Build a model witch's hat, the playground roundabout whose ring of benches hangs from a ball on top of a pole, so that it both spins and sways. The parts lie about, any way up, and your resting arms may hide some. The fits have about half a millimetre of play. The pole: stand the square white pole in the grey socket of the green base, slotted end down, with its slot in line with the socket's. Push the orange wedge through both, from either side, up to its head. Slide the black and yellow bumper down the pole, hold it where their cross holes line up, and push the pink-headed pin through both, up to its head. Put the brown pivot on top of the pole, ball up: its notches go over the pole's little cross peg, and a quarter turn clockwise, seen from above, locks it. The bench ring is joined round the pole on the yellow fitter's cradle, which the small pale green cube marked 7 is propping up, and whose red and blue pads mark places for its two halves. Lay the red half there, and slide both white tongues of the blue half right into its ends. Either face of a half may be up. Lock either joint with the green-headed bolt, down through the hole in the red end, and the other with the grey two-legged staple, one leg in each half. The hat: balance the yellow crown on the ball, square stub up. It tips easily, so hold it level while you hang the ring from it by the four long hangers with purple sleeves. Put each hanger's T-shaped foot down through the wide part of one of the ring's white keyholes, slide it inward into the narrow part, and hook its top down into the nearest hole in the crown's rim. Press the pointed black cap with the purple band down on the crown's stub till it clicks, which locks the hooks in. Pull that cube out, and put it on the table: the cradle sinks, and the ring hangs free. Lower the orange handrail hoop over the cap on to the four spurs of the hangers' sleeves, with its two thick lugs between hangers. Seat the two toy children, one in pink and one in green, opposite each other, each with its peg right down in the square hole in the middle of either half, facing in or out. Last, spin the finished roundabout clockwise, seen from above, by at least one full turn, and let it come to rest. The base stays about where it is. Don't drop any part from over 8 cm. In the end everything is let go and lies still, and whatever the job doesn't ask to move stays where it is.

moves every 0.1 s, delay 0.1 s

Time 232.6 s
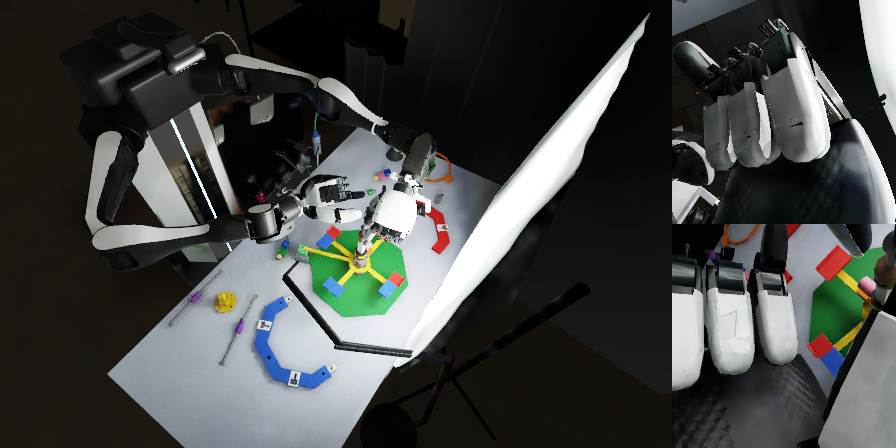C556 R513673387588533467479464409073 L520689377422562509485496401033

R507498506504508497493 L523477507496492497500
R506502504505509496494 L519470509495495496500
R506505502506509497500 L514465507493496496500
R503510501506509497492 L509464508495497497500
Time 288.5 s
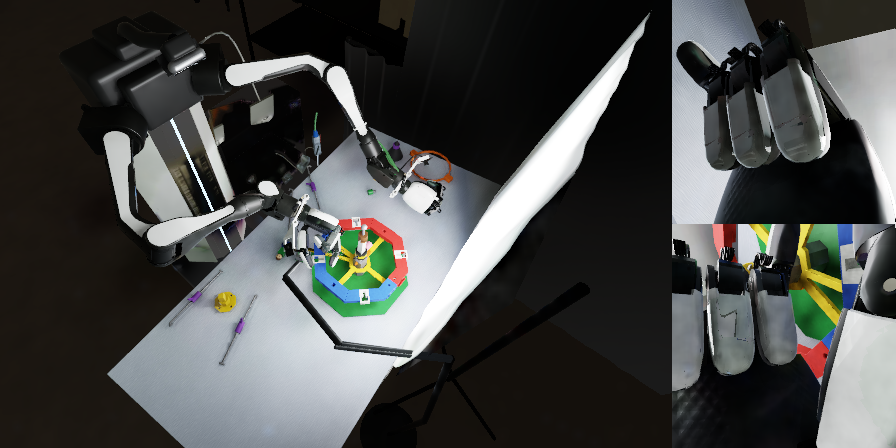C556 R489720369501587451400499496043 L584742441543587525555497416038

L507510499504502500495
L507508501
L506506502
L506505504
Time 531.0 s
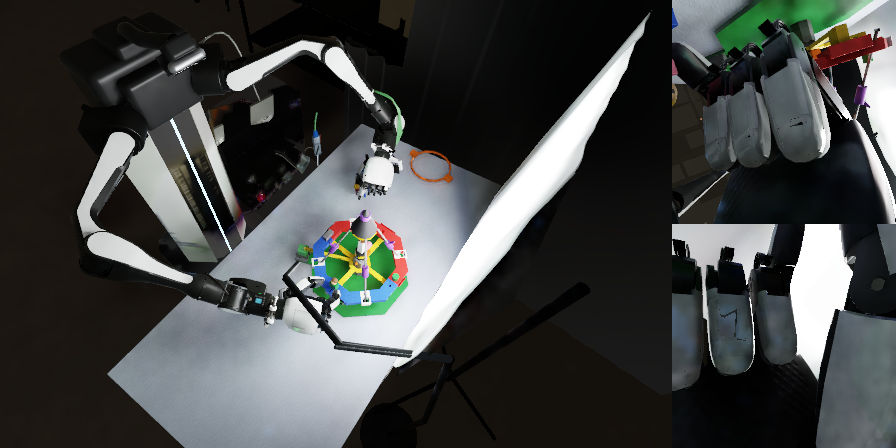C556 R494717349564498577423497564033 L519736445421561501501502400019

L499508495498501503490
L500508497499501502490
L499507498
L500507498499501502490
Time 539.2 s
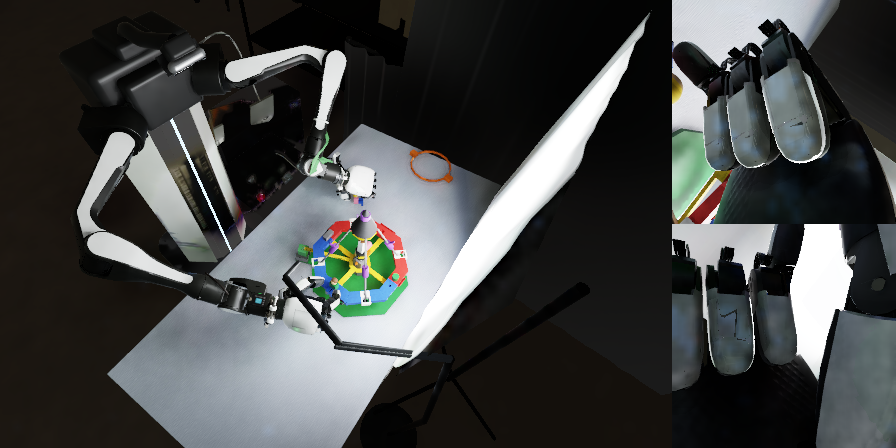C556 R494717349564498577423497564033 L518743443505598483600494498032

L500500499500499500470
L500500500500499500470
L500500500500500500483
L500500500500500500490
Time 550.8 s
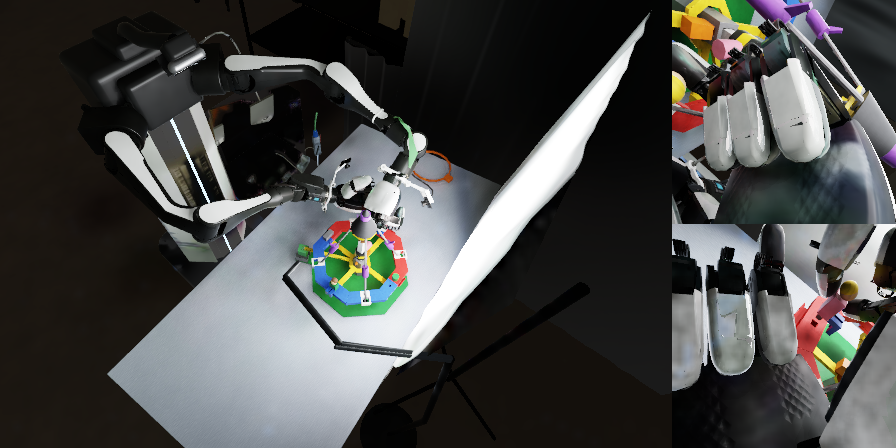C556 R531702420570449450435425485085 L536717398487599510436499423014

R504518501504504503508
R504517501504504503507
R503515501503503502505
R503512500502503502505
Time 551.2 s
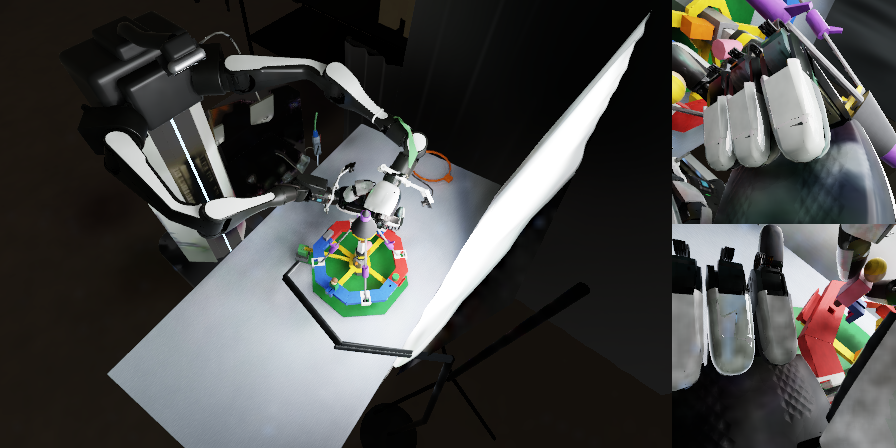C556 R533708420569454444437424484089 L536717398487599510436499423013

R502510500
R502509500502502501500
R502509500502502501500
R502509501501502502500
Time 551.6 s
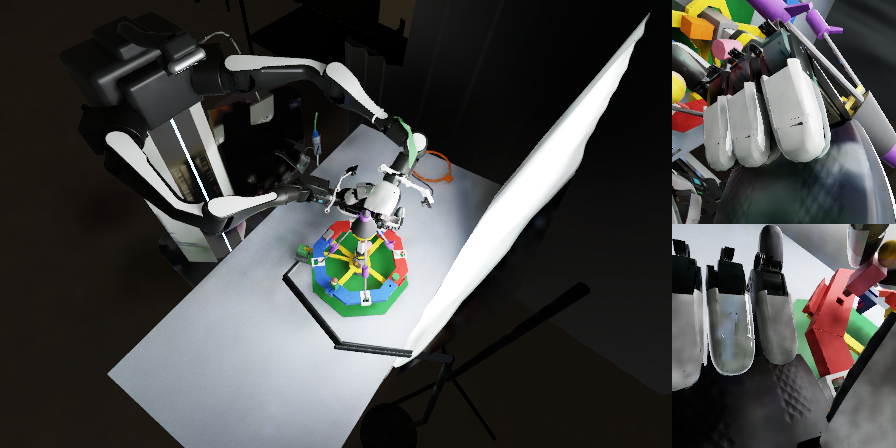C556 R534711419567457440437424484090 L536717398487599510436499423013

R501508501
R500505501
R500503501
hold
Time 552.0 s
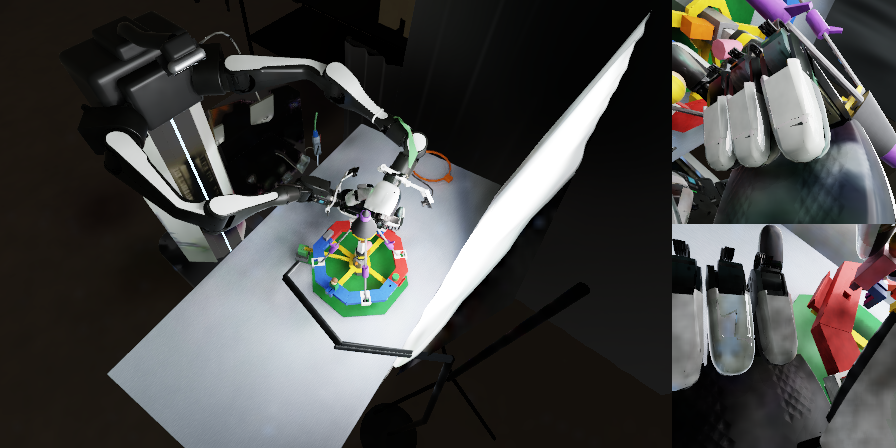C556 R534713419567458439438423485090 L536717398487599510436499423013

hold
hold
L499503500
L498505500499501501490
L499505500
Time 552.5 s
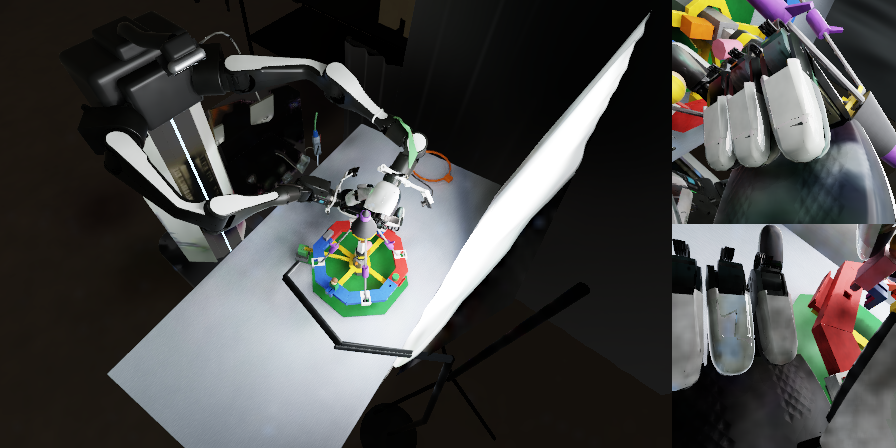C556 R534713419567458439438423485090 L536717398487599510436499423013

L500503500
hold
hold
hold
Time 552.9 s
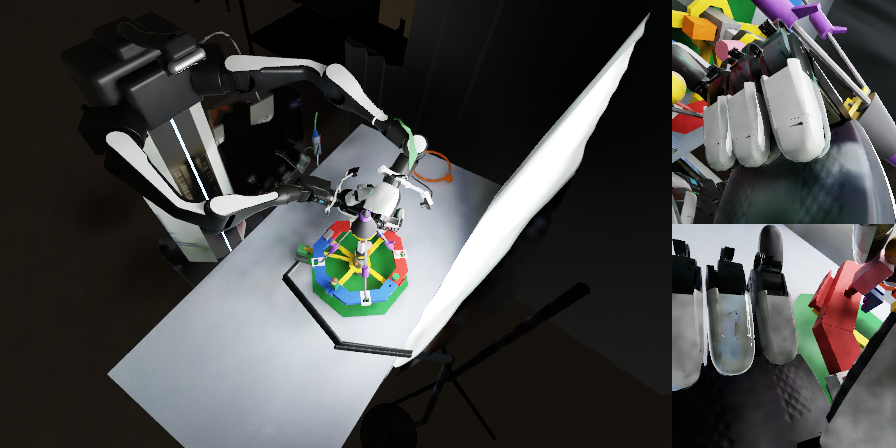C556 R534713419567458439438423485090 L536718398486599509436498423013

hold
L500502500
L500503500
L499504500
L499504500
L500504500
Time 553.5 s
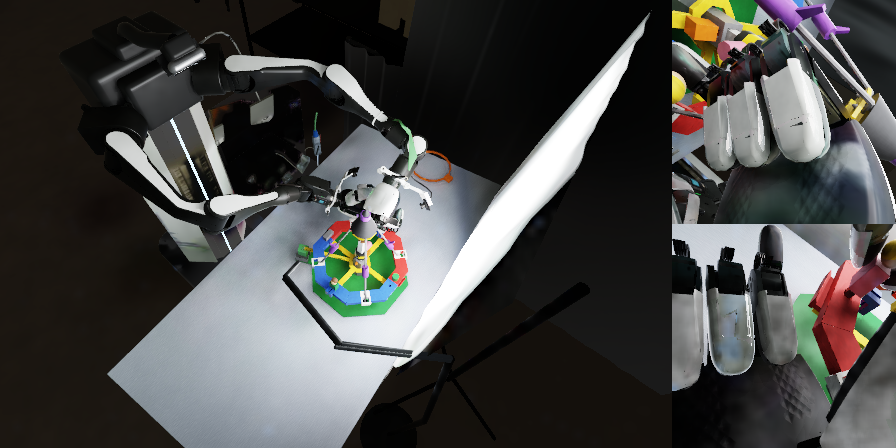C556 R534713419567458439438423485090 L536719398486599509436498423013

L500504500
L500504500
L500504500
L500504500
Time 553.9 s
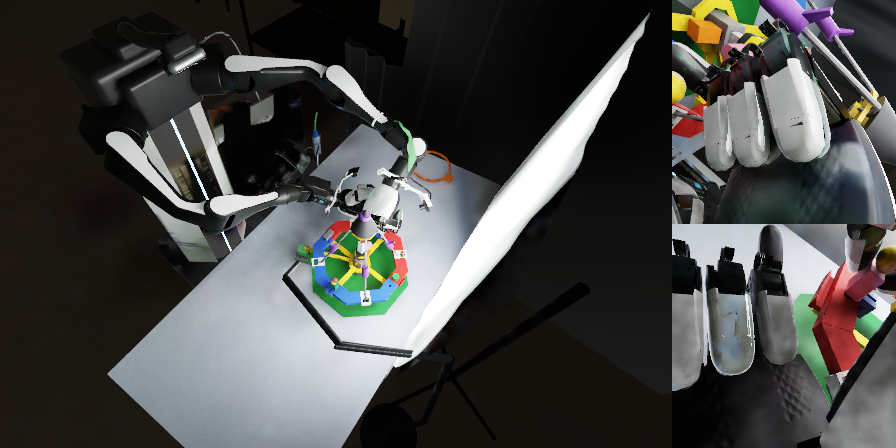C556 R534713419567458439438423485090 L536720398486599509436498424013

L500504500
L500505500
L500505500
L500505500
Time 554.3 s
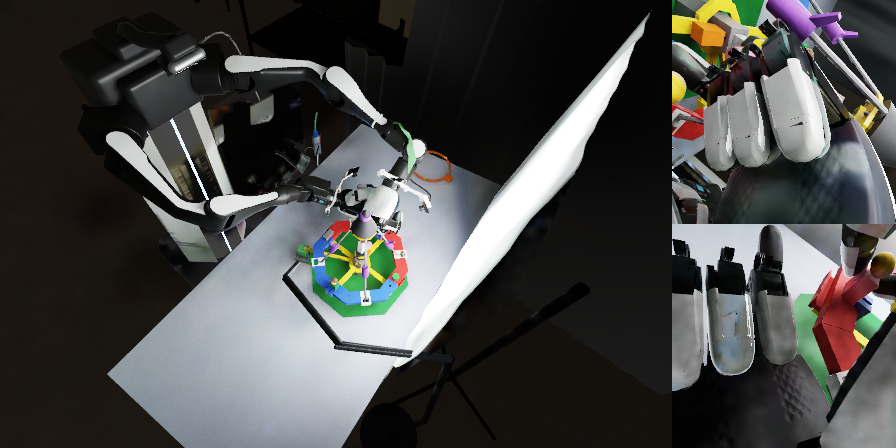C556 R534713419567458439438423485090 L536722397486599509436498423013

L500506500
L500508500
L500500500500500500490
hold
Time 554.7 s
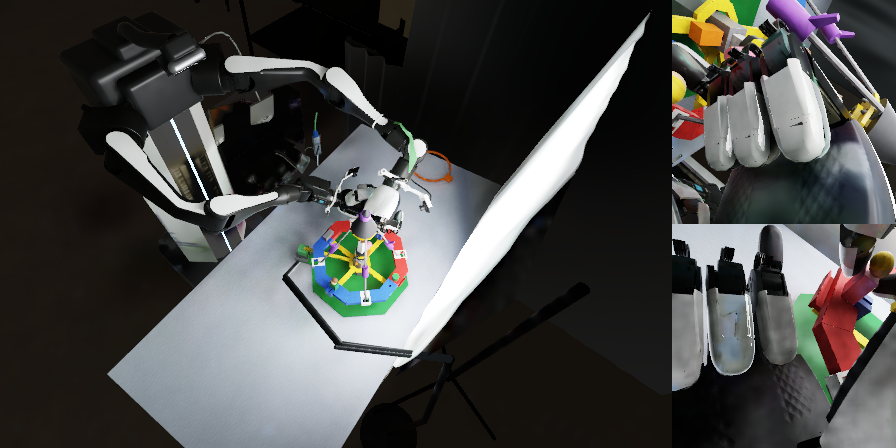C556 R534713419567458439438423485090 L536722398484598508436496423013

hold
hold
hold
R486497500505498502500 L500501500500500500521
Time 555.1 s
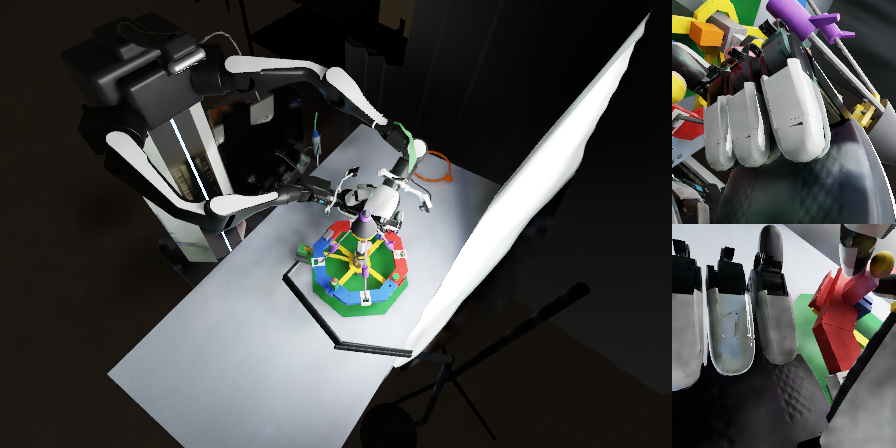C556 R534713419567458439438423485090 L536722398484598508436496423013

R471495500510496503500 L500501500500500500521
R463490495511492504500 L500501500500500500515
R462489488510491504500 L499500500500500501510
R465488480509492504500 L499500500500500501508
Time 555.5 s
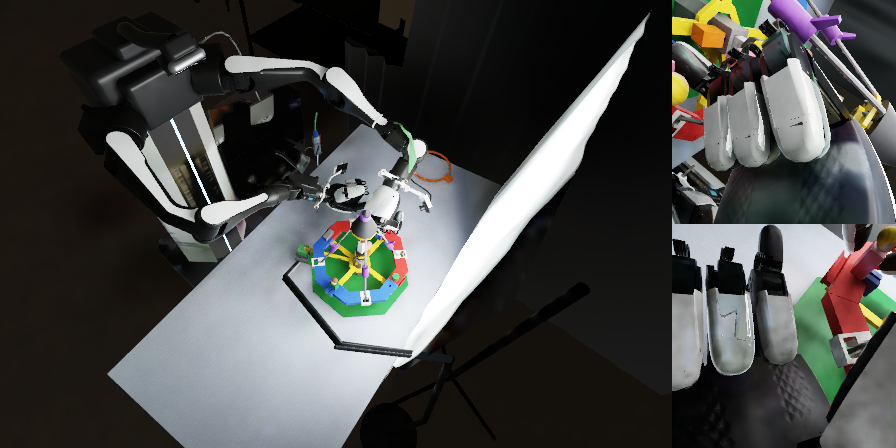C556 R524712422574469441443423469090 L536722398485599508436496423022

R466488475506492503500 L502490501500500500506
R467487472505491503500 L506480502500499500505
R467488469504490503500 L508472501498498500505
R478492475502495502500 L506481500498499500505
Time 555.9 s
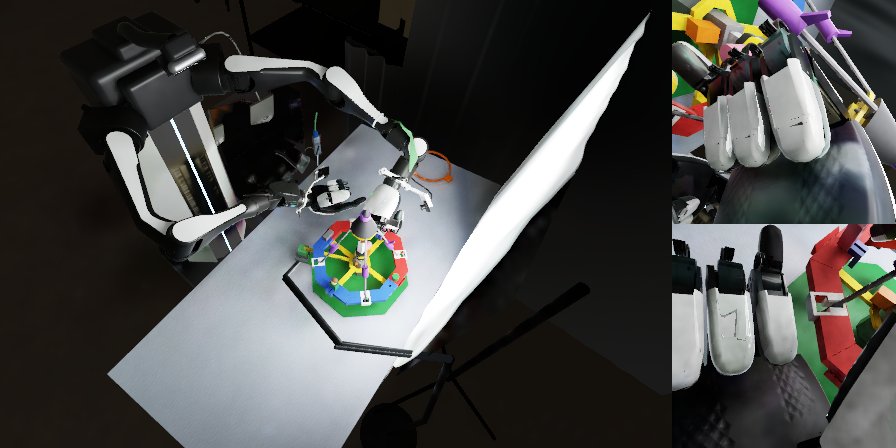C556 R512708417583478449452425455090 L536719397484598509436497423024

R478493474501496501500 L504483508498497501509
R473494476501493502500 L502480512499495503509
R467493474502491503500 L503475515498494504507
R478495476501496502500 L504482511497496502506
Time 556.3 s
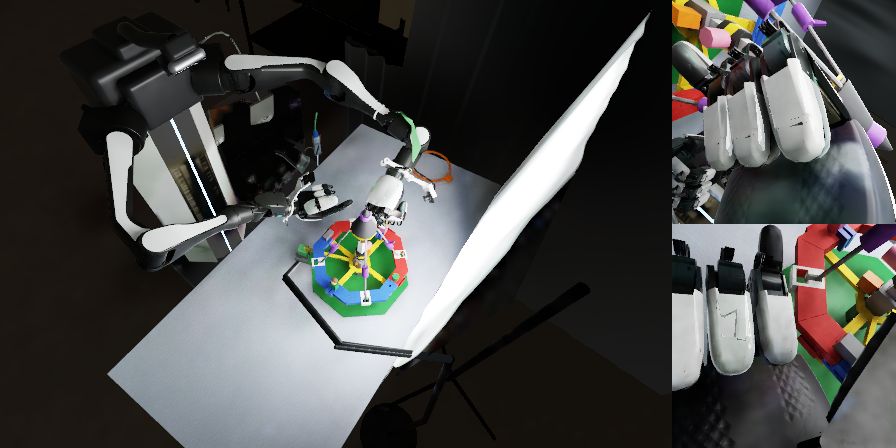C556 R502705411589482458460425448090 L537711399481598507439494421028

R477497475499497501500 L501482516497496502509
R471498478498495501500 L496475520496494505509
R464499477498493502500 L494469523495494506508
R477499480498497501500 L499479518496495503506
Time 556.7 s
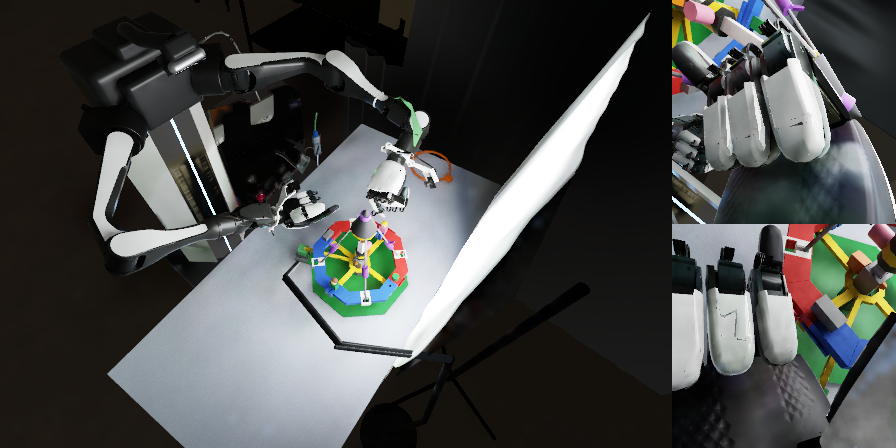C556 R492704405592483466466424444090 L536703405475597502445488417032

R476500479497499501500 L492483515495498499509
R469499484494496500500 L483481514493499498509
R462500483493494501500 L474476514491501499508
R475501485495498501500 L483484511495501500506
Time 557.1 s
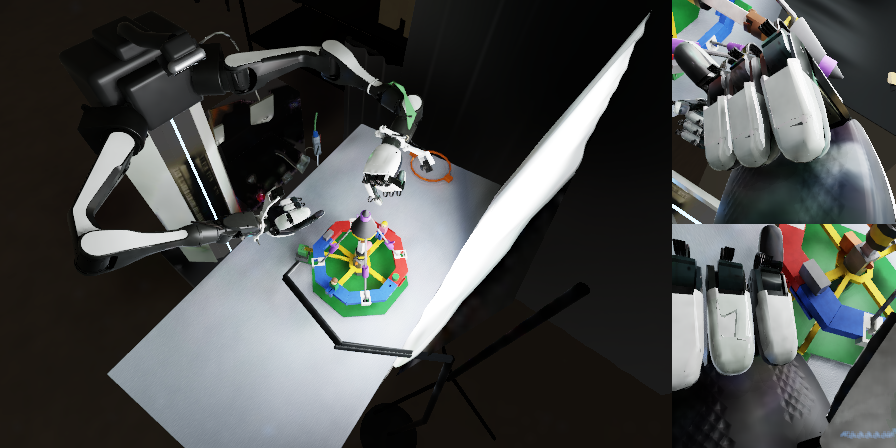C556 R482704400595482473470421446090 L531696409476597494447482417036

R475501484494498501500 L483493503496501496508
R468500487492495501500 L477497493495502492508
R462501486490493501500 L466498488494504491507
R475501486493497501500 L476499492496503495505
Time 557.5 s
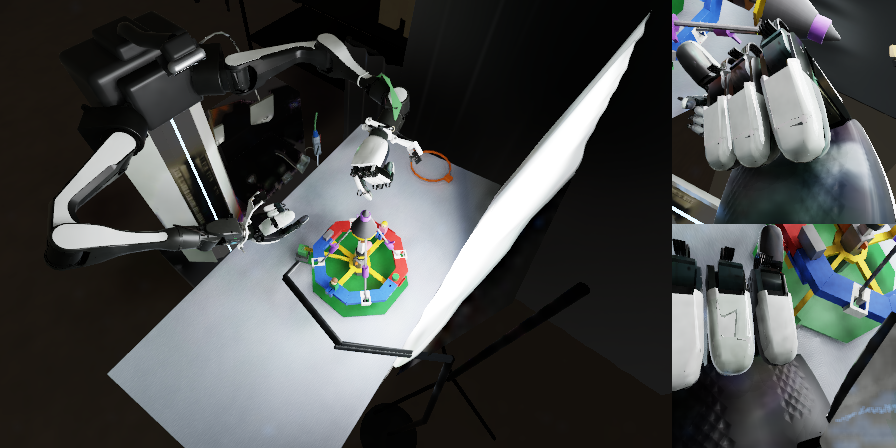C556 R471704397597481482475416451090 L525692409483598487444480419040

R477504484493497502500 L477504491498500496507
R473506485491495503500 L476509486498497494507
R468507484490493504500 L470512483499497493506
R469509479489494504500 L465515485500495495508
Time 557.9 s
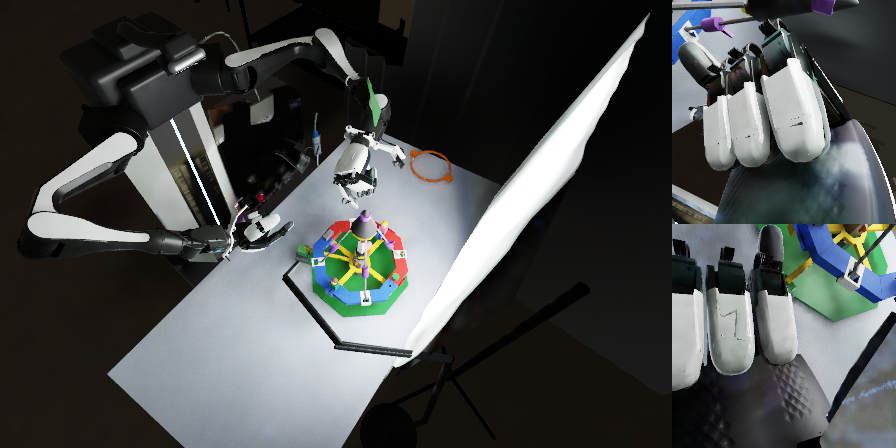C556 R461705394598482492480411459090 L516694404492598483443481420043

R470512476489494505500 L465517487501493495507
R472513475489494506500 L465518488502492496506
R473513474489494507500 L465517490501493495509
R474513473490496507500 L464517490500493494508
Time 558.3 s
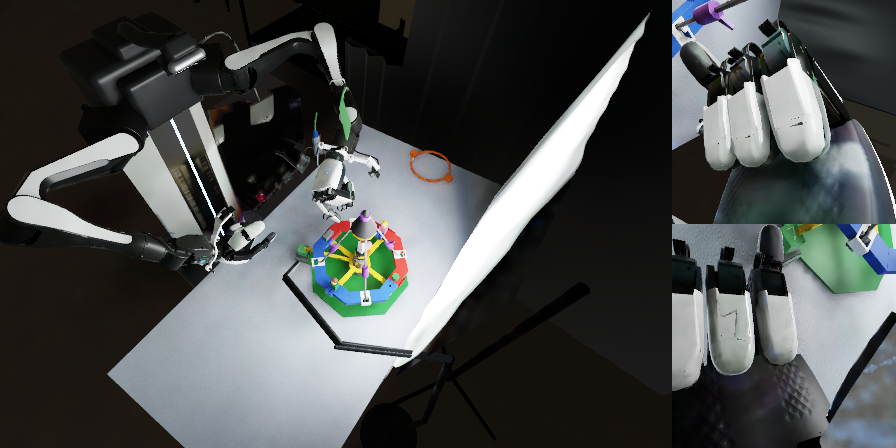C556 R449710388599488506491405469090 L503701398501599484450486415046

R474513473490495507500 L461517490500493495507
R481509480493497505500 L471512493500495497506
R481508479494497505500 L472515493501497495511
R477510476493496507500 L474521492501497492510
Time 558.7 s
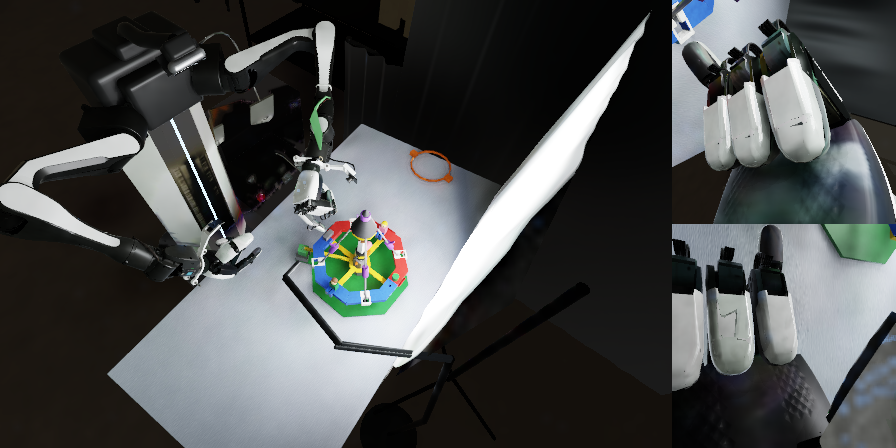C556 R441714381599497513500402479090 L493706396510598484458490410050

R473512471491495509500 L470525491501496491508
R482507478494498506500 L474517493501499495506
R483505478495498506500 L478521498503499497506
R477506476494497507500 L483529502505497496505
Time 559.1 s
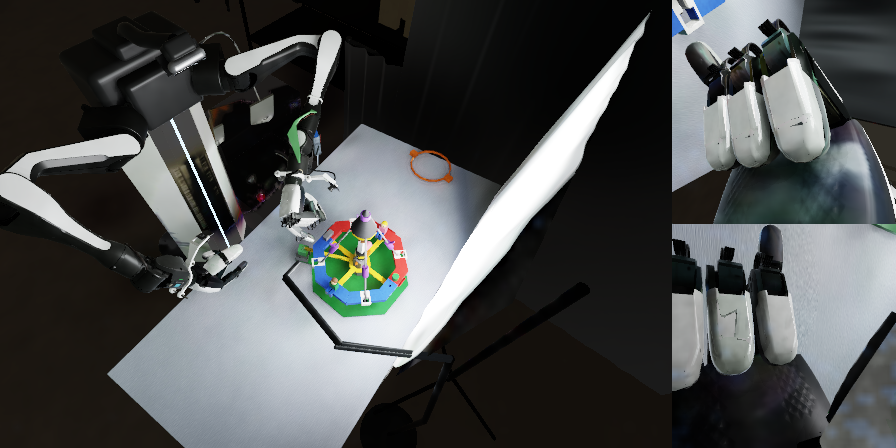C556 R432718373598508519510401488090 L484714394521597486460496408054

R474507475493496508500 L486534505506495495505
R482505478494498506500 L485524502504497498505
R485502482496498505500 L489512500502500500505
R486501485497499505500 L495503499
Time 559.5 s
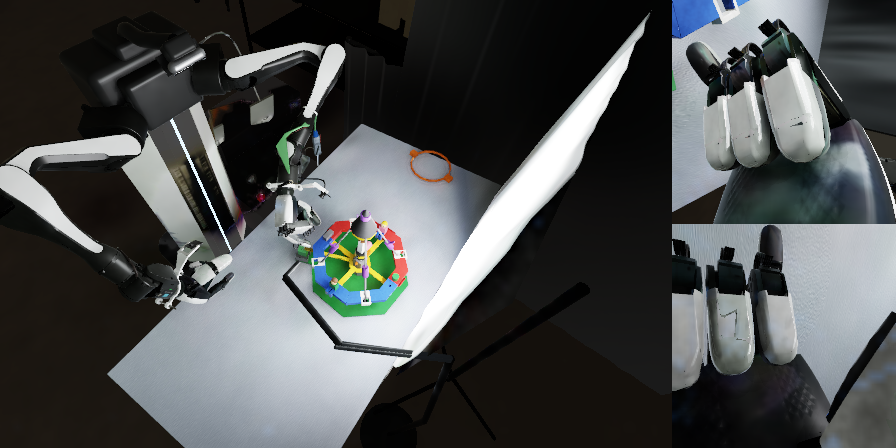C556 R424720366596518524519402495090 L481724395528596493465503406055

R486501486497499505500
R488500487497499503500
R491500489497499503500
R492501491498500503500
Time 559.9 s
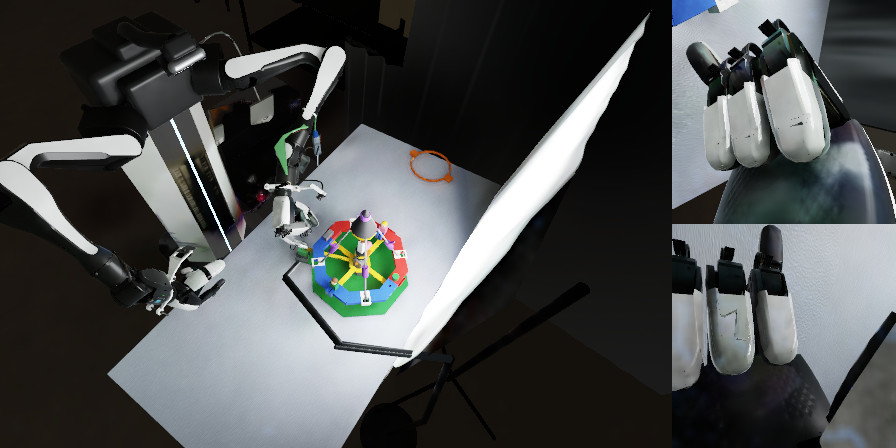C556 R419721362594524525525403498090 L480724395528596493464504407056

R494500493498499501500
R495499493498500501500
R494500493498499502500
R494500493498499502500
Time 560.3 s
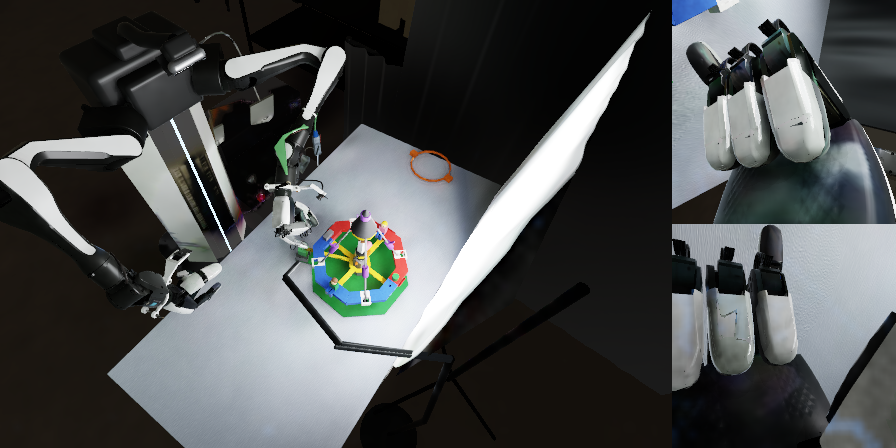C556 R417721360593526525527404500090 L480724395527596493465504407056

R496500495
R498499497
R499500499
hold
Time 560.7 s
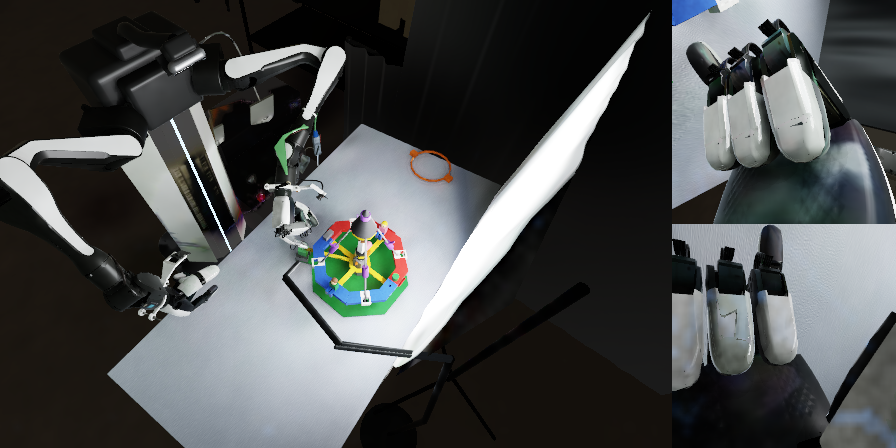C556 R416721358592528526529404502090 L480724395527596493465504407056

hold
L495512495500497503491
L491522491500496506491
L492519491500498504495
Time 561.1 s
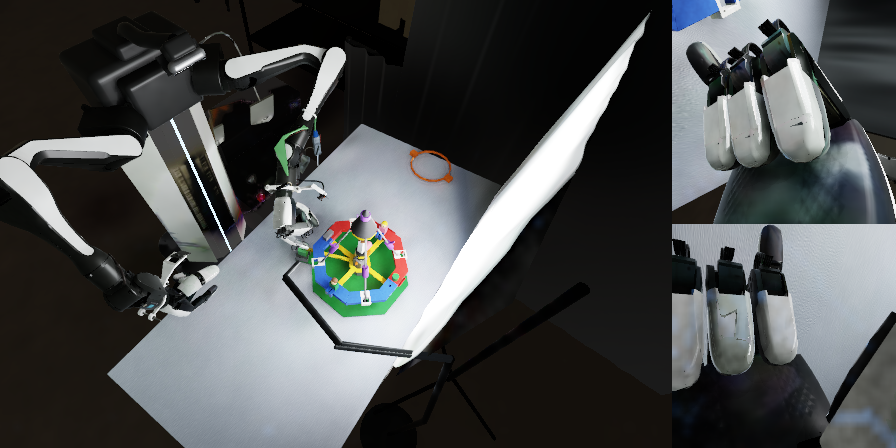C556 R416721358592528526529404502090 L480726394525597494468502405055

L490517492501499503490
L491517493501498503492
L491517494500498503495
L492513496500500503500
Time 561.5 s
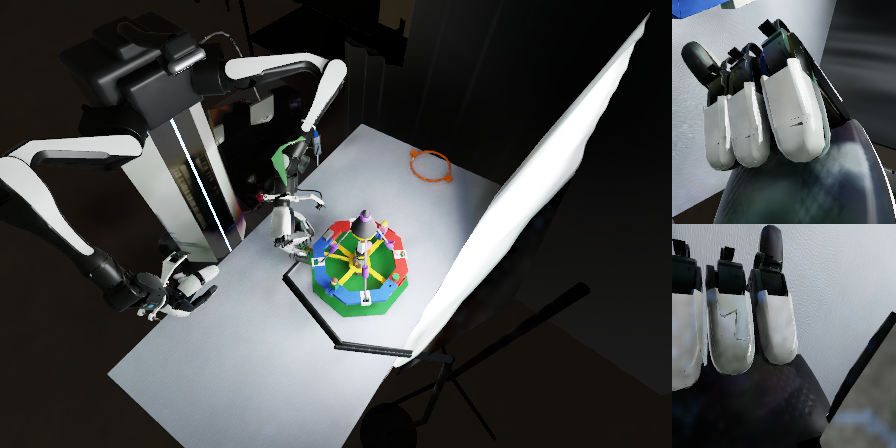C556 R415721358592528526529404502090 L477732392520598495471501404046

L496511498
L499510499
L500510500
L499510500
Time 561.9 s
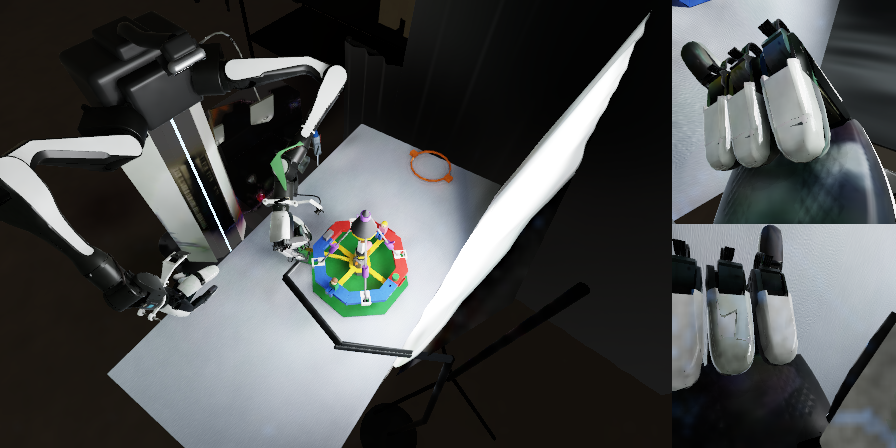C556 R415721358592528526529404502090 L476736391518598495471500404045

L500510501
L500509501
L500507500
L500504500
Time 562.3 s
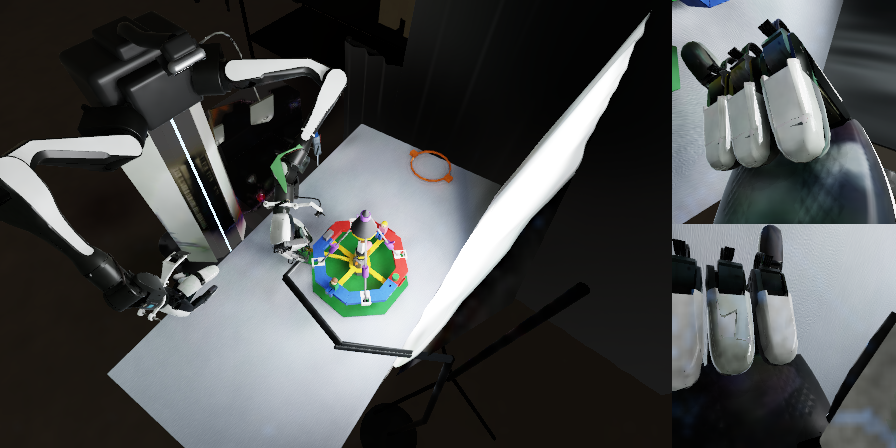C556 R415721358592528526529404502090 L475739391518598495471500404045

L499502500
L499501501500500500460
L499501501500500500460
L500501501500500500471
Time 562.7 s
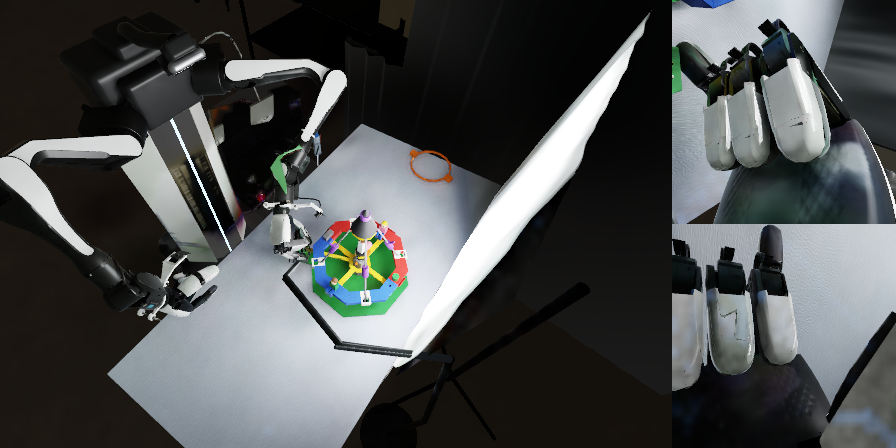C556 R415721358592528526529404502090 L475739391518598495471500404028

L500501501500500500479
L500501501500500500479
L499501500501500500479
hold
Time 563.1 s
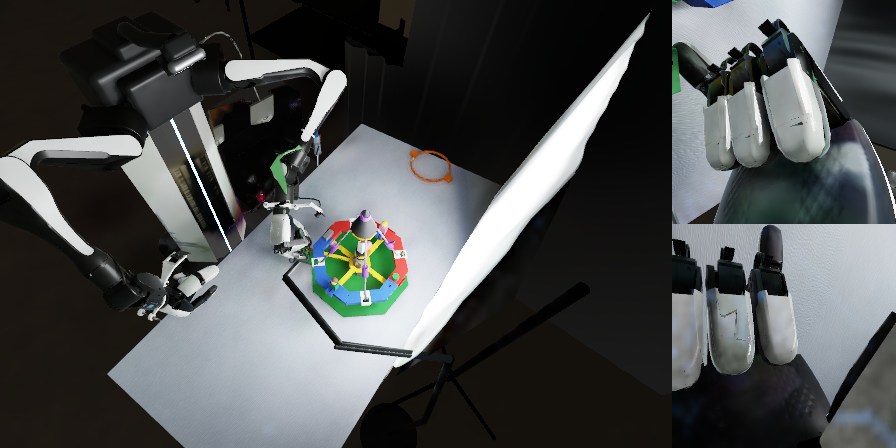C556 R415721358592528526529404502090 L475739391519598495471500404025

hold
hold
hold
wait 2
L496501501
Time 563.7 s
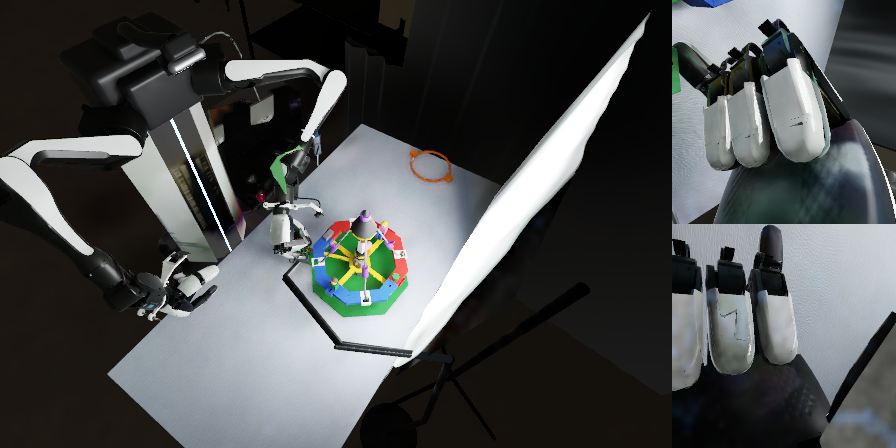C556 R415721358592528526529404502090 L475740391519598495471501404025

L492501502
L489501503
L487501504
L484499504
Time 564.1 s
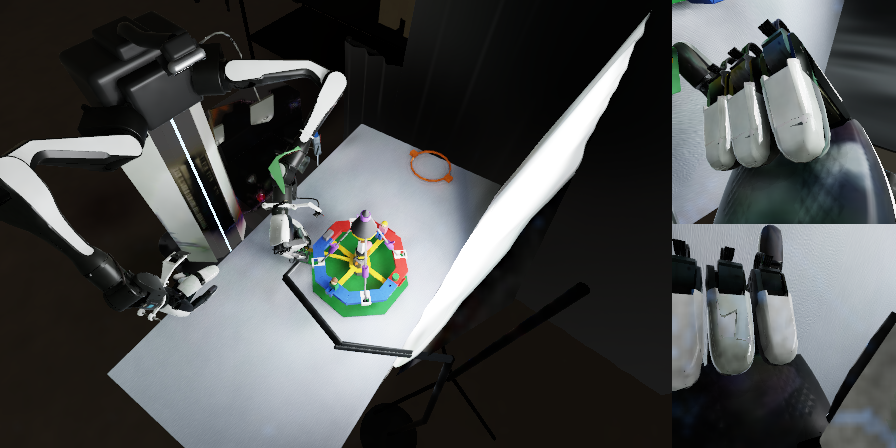C556 R415721358592528526529404502090 L475739391520598495472501404025

L483498504
L485497503
L489496502
L492495501
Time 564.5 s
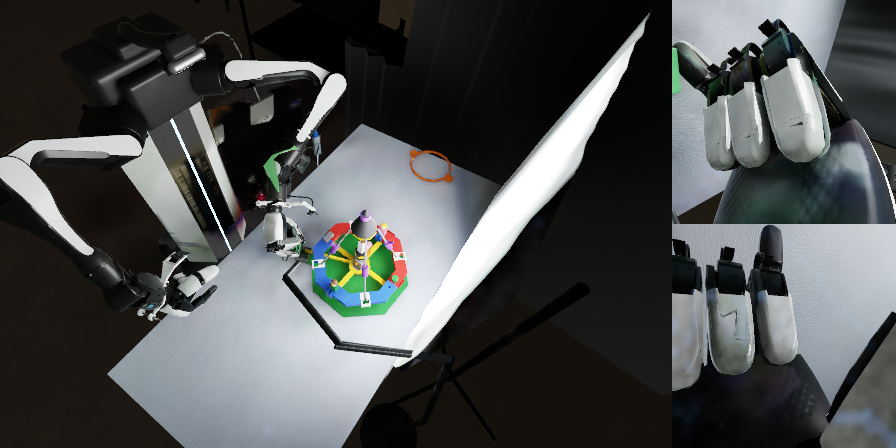C556 R415721358592528526529404502090 L470739393518598496472502404025

L492494500
L493495500
L495496500
L498497499
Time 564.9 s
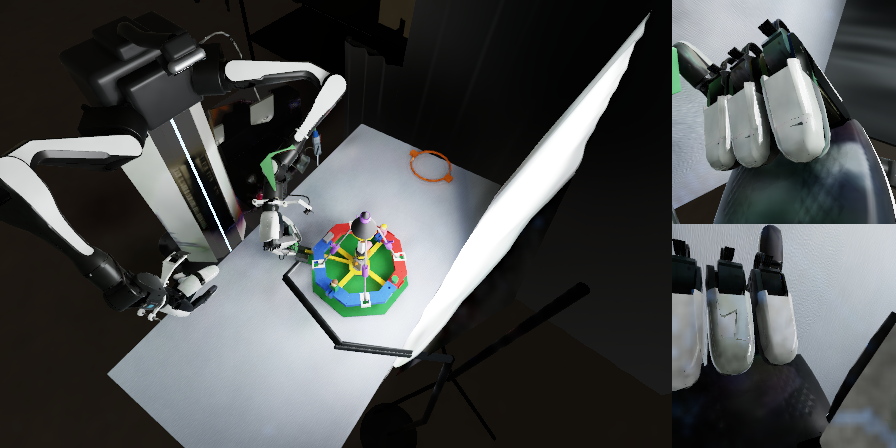C556 R415721358592528526529404502090 L467739393518598497472502404025

L499497499
L500497499
L500498499
L500498499
L500498499
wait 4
L502489501
L504480501500499499490
L489491500
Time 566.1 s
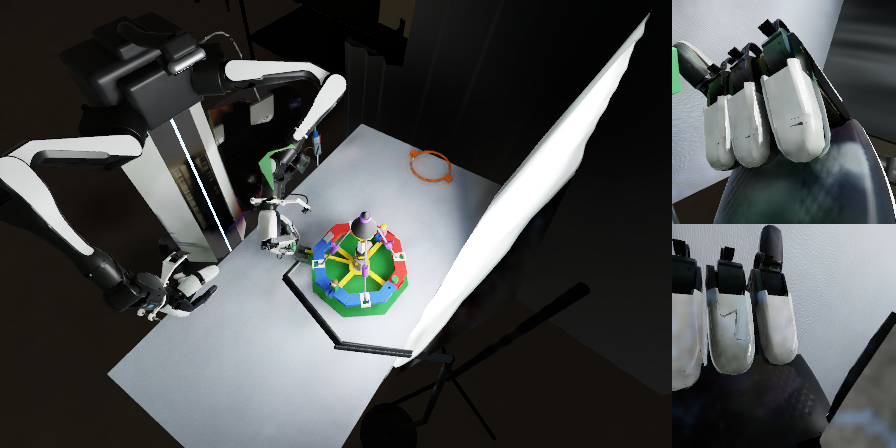C556 R415721358592528526529404502091 L466736393518598496471502404025

L477508500500500500490
L474514500
L471516499501503502490
L477514499
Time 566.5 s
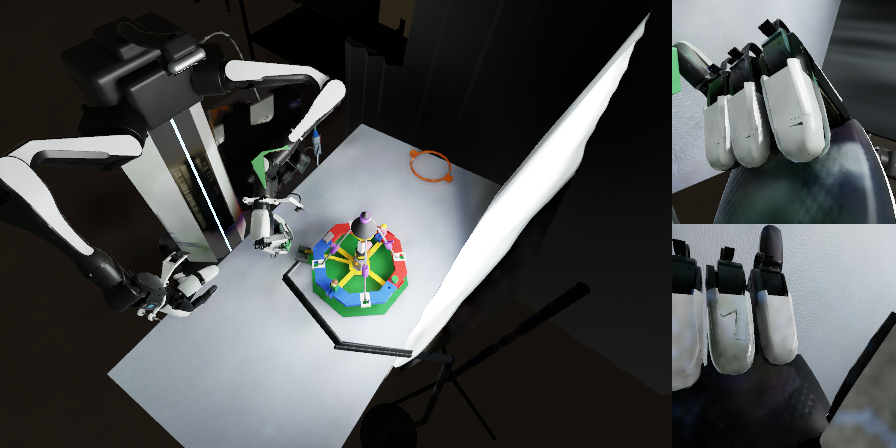C556 R415721358592528526529404502091 L461737393519598496471501404025

L480514500500502500490
L482512500
L488508500
L493508500
